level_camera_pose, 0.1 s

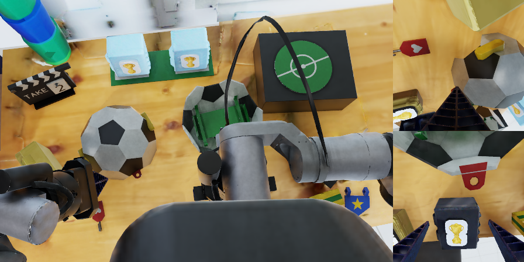R 78 801 70, 0 100 1, 99 -1 13, 102. L -212 804 99, 20 94 28, -19 -25 95, 0. Camera 888, 0 97 26, 100 0 0
R520700267500600501599499513102 L447701275520594528481475595000

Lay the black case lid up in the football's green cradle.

R520700267500600500599500513103 L433701280513594530455478587000
